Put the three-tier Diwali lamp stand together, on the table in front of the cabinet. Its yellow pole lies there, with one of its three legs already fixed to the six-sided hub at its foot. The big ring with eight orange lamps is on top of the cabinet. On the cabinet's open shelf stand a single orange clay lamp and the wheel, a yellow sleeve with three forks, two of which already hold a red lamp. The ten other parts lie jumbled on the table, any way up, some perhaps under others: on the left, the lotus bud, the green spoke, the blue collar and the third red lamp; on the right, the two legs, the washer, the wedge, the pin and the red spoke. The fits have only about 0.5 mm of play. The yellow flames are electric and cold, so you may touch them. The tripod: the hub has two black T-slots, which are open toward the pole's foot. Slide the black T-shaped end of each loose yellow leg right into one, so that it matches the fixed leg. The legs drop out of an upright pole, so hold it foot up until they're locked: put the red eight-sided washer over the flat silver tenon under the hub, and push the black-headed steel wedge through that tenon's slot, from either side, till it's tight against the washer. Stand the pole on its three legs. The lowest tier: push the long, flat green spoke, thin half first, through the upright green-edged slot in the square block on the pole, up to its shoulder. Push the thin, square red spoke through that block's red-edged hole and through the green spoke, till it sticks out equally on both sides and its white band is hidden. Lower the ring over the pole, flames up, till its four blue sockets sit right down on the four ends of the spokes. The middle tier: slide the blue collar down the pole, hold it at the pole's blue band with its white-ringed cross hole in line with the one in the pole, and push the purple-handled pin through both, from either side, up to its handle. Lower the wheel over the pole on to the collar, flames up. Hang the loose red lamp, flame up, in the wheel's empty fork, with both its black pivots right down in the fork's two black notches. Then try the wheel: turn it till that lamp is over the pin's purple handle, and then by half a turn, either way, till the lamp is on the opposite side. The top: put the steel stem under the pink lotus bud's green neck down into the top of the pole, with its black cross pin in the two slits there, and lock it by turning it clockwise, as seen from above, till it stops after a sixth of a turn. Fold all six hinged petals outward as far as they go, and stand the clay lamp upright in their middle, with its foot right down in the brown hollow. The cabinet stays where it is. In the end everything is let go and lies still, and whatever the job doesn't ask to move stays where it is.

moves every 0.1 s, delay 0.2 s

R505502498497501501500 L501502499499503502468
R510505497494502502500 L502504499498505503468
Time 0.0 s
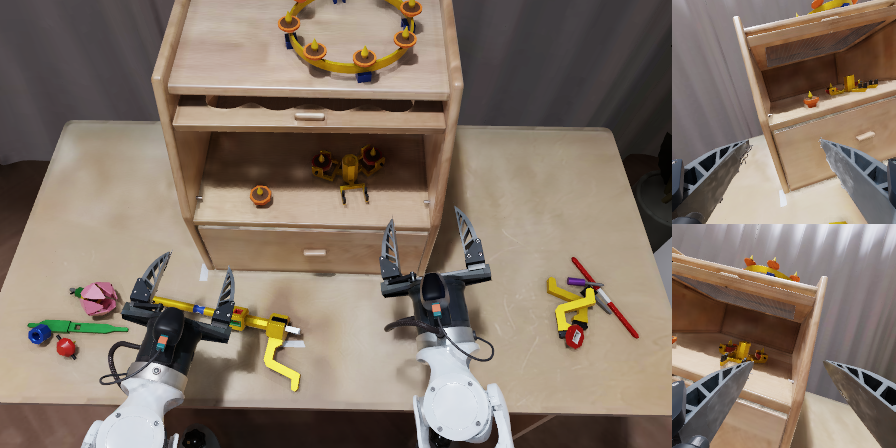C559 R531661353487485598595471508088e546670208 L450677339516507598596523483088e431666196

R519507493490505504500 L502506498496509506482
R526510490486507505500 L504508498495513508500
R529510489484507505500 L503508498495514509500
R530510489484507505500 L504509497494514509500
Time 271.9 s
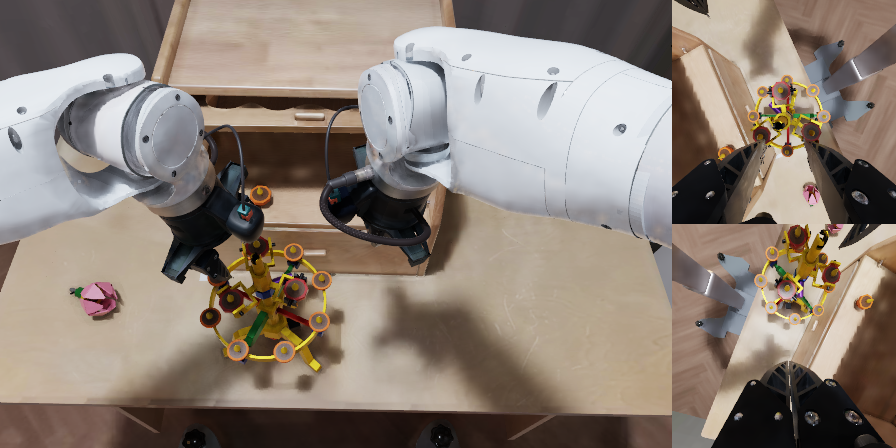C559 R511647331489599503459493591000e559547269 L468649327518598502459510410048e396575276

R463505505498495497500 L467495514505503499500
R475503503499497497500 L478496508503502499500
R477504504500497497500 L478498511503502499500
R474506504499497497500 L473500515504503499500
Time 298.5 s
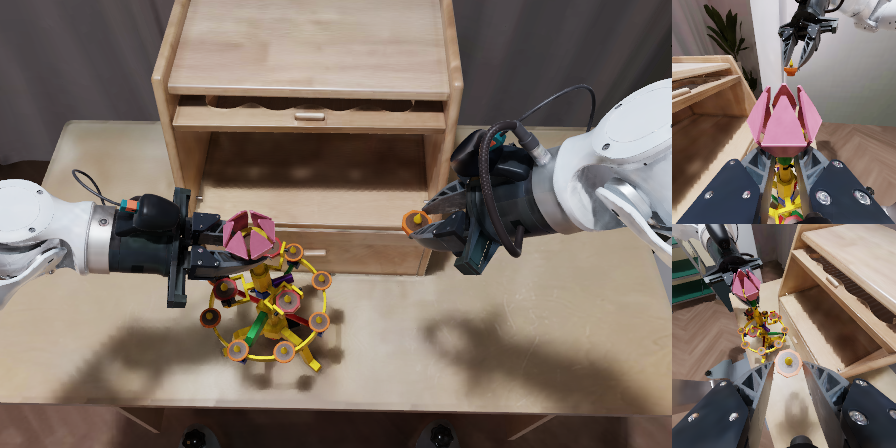C559 R522629326441576526541501591034e607586246 L479643325594534509510500400020e375603255

hold
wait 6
L500499500501497500500
L500499501501495499500
L500500500501490497500
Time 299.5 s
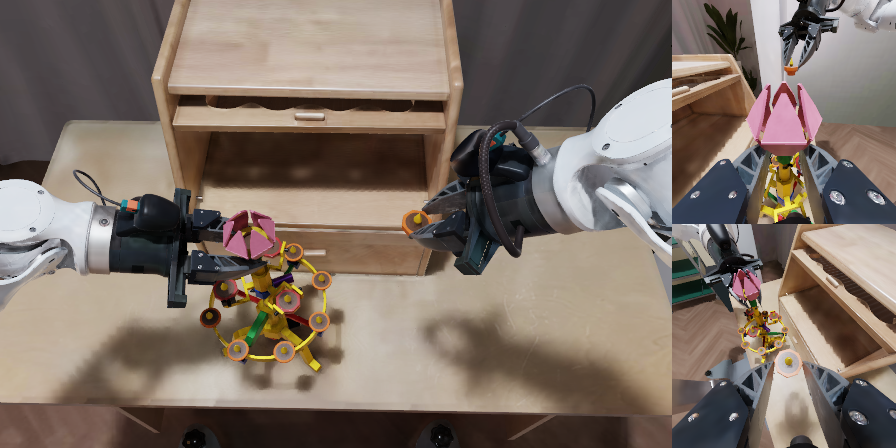C559 R522629326441576526541501591034e607586246 L479643325594534510511500401030e374603255

L500500500502486496500
L501500497501485496500
L502499497501485496500
L502499497502485496500
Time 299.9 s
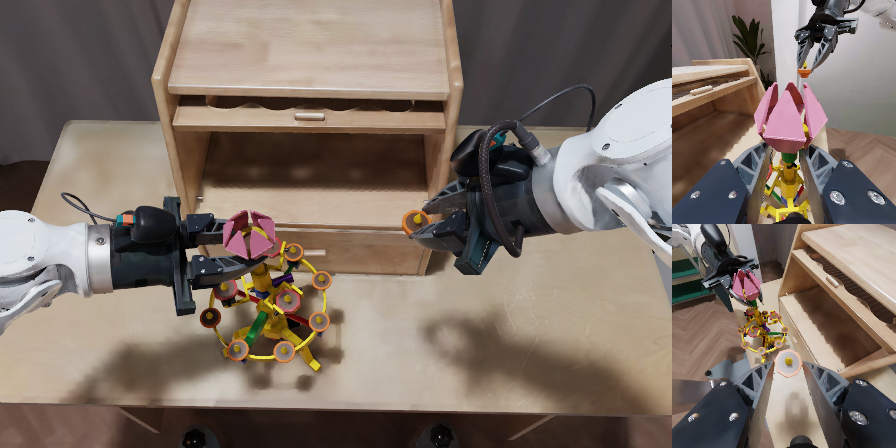C559 R522629326441576526541501591034e607586246 L478643327591530527528501404030e372604249

L501499497502485496500
L501500496501485496500
L501500497501484496500
L502500497502485496500
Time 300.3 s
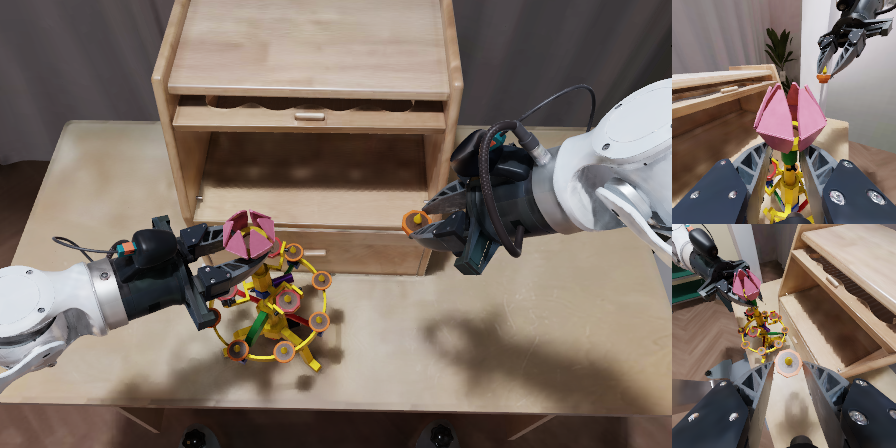C559 R522629326441576526541501591034e607586246 L478643328583524550551502414030e370605242

L502499497502486496500
L502500497501490497500
L503500496500494498500
L502499498
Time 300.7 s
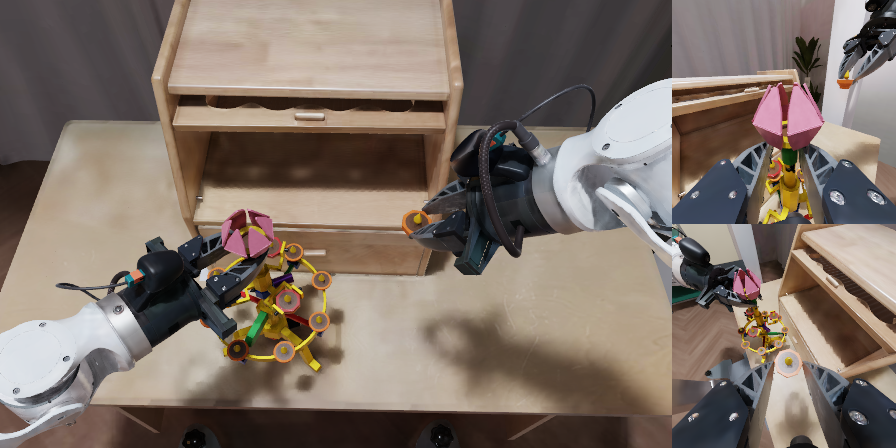C559 R522629326441576526541501591034e607586246 L477643328571518568569501428030e370606240

L502499498
hold
hold
L500499499501500500470
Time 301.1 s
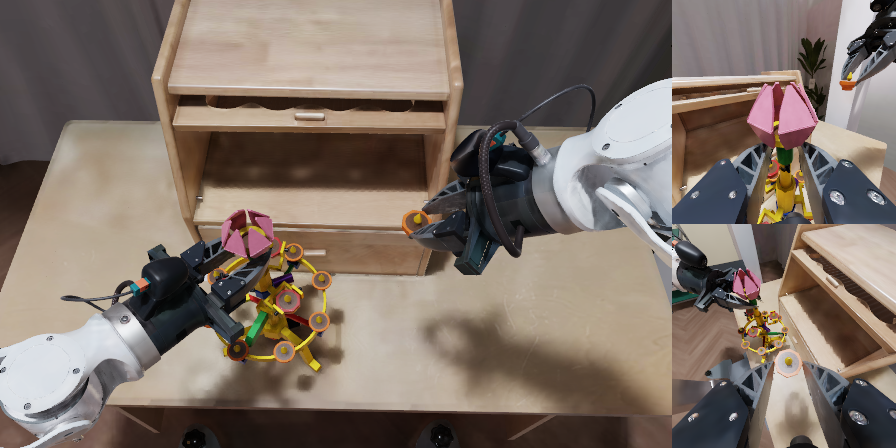C559 R522629326441576526541501591034e607586246 L478643327569517571572500430030e370606241

L500499499501500500470
L500500500500500500482
L500500500500500500482
L500500500500500500482
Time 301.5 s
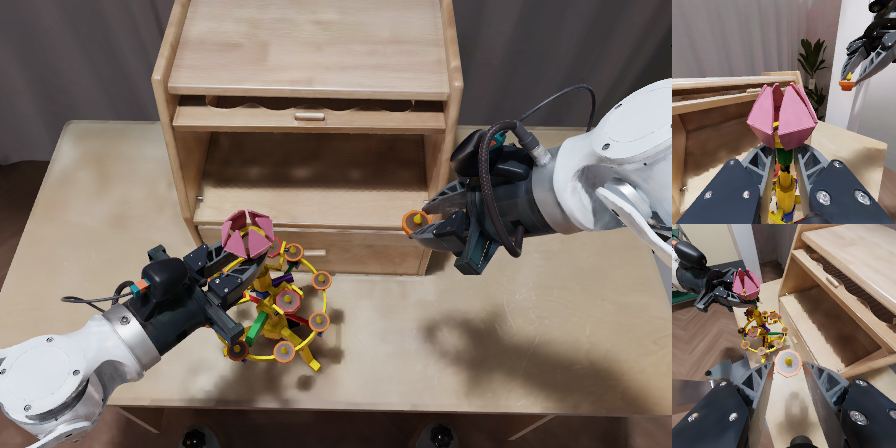C559 R522629326441576526541501591034e607586246 L478643327569517571572500430019e370606241

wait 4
L500500500500503500490
L500500500500506500490
L500500500500510500490
L500500500500514500490
L500500500500516501490
L499500501500516501490
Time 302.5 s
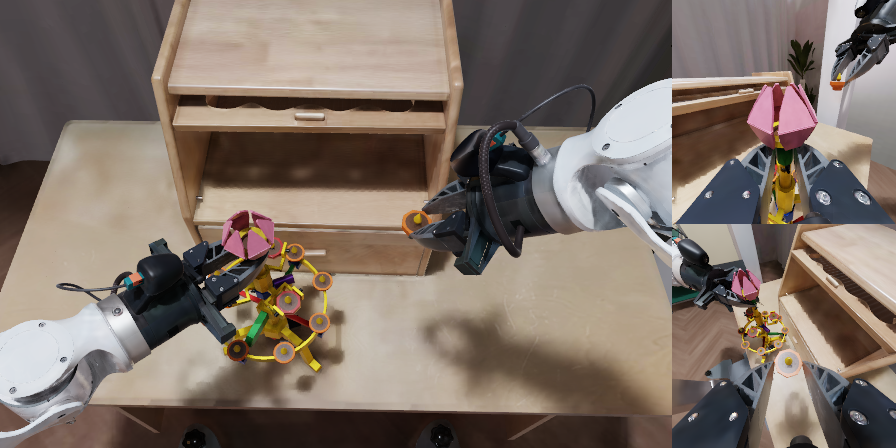C559 R522629326441576526541501591034e607586246 L478643326579517559560500420019e370605241

L499501501500516500490
L499501501500516500490
L500501502500516501490
L500501502501516501490
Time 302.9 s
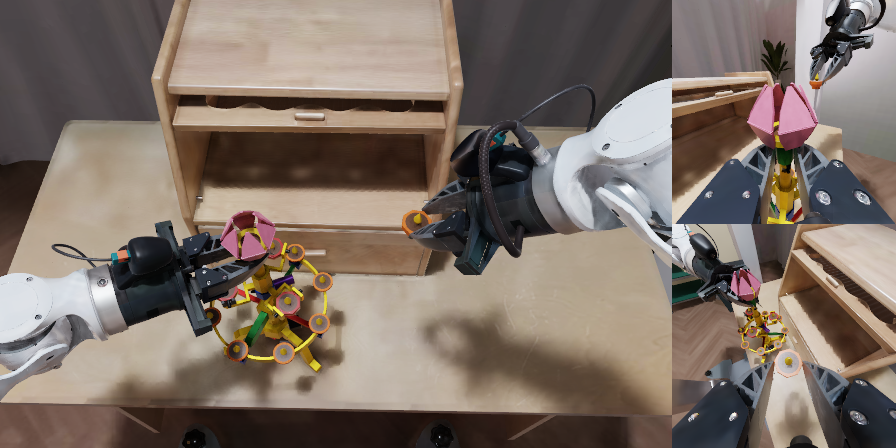C559 R522629326441576526541501591034e607586246 L479643326590517541541500409019e371605244

L499500501501516500490
L499500501500516500490
L499501502500516501490
L499500502500517501490
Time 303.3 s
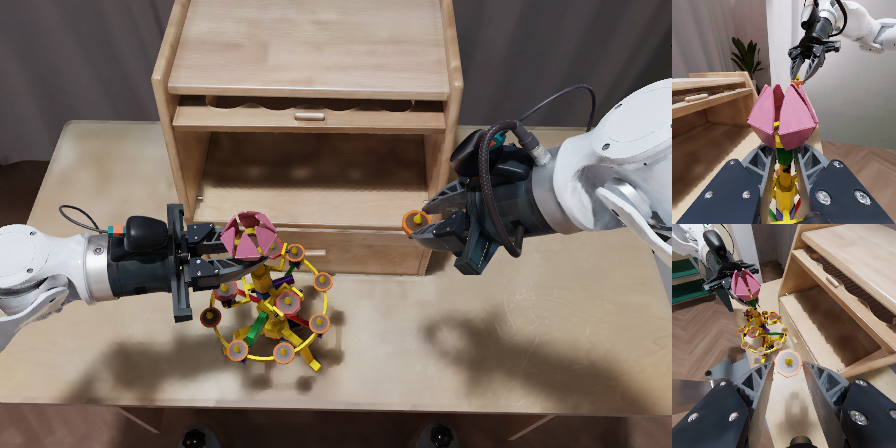C559 R522629326441576526541501591034e607586246 L479643325597517517517500402019e374606252

L499500502501516500490e515509525
L499500502501516500490e516510525
L499500502500516500490
L499500503500515500490
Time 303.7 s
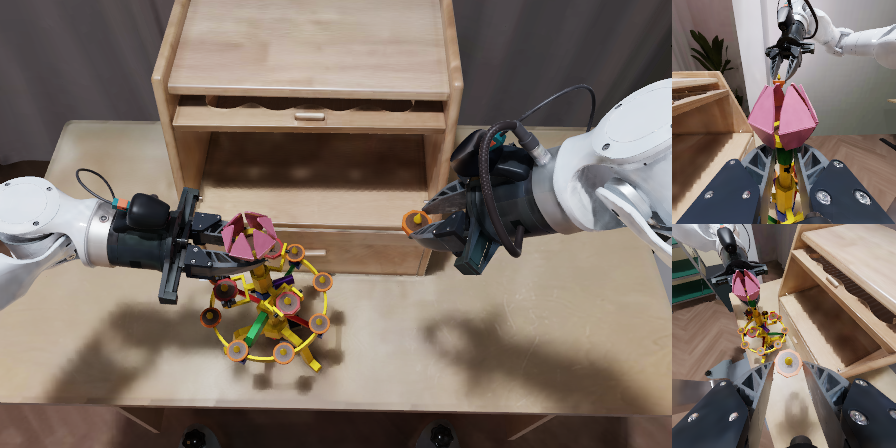C559 R522629326441576526541501591034e607586246 L479643324598517491491500400019e379608263

L499500503501513500490
L499500503501511500490
L499500503500505500490
L500500503
